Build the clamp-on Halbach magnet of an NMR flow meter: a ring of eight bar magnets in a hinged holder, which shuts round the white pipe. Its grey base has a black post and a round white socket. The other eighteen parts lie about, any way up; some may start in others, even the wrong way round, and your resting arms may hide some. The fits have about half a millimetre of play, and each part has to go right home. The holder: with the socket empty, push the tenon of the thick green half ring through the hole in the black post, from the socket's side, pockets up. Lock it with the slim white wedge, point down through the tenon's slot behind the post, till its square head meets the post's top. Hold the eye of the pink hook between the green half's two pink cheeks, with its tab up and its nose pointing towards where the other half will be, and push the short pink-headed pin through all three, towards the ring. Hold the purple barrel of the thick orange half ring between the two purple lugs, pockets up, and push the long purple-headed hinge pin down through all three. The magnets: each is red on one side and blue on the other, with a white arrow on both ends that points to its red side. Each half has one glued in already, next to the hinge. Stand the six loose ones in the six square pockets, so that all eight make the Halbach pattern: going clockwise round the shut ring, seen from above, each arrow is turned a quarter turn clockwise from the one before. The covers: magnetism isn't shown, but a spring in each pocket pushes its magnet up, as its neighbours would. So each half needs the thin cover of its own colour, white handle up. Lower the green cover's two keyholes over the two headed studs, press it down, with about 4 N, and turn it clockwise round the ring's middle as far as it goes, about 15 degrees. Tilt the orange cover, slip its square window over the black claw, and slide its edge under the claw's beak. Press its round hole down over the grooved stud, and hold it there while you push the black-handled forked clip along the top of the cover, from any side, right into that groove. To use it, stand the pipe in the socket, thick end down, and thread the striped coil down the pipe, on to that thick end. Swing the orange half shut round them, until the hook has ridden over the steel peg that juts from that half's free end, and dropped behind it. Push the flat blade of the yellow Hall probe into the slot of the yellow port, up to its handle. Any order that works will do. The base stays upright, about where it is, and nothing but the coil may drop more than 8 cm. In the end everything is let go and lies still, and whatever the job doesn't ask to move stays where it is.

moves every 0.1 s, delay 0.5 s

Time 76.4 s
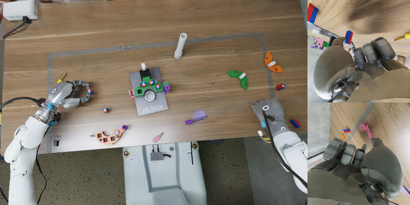C580 R609708274554584508506505400023e634623161 L425709298569572512484498599014e405649185

L500503501
L500506501
L500506500
L500505500
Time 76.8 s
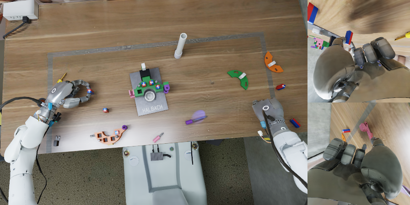C580 R609708274554584508506505400023e634623161 L425708298569572513484498599014e405649186

L500506500501501499490
L501506501e504497514
L499506502
L499506501
L500506500
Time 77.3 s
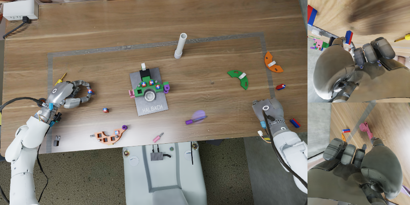C580 R609708274554584508506505400023e634623161 L425710298569572513484498599014e406649188

L501504500
L501503501
L500503500
L500503501
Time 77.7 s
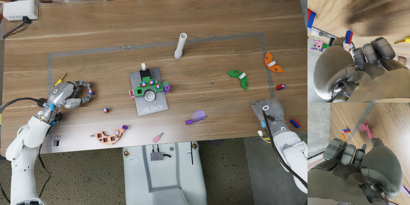C580 R609708274554584508506505400023e634623161 L425712299569571513485497599014e407648192

L500503501
L501503501
L500503500
L500503499
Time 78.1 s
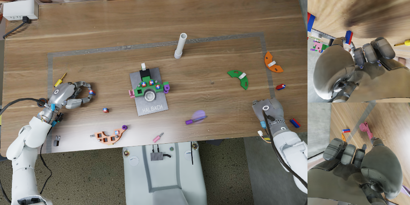C580 R609708274554584508506505400023e634623161 L425714298569571513485497599014e408647196

L500502499
L500502499
L500502499
L500502499
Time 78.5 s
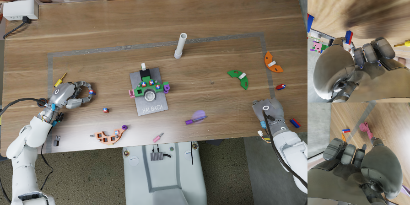C580 R609708274554584508506505400023e634623161 L425715299569571513485496599014e409646199

L500502499
L500500500
hold
hold
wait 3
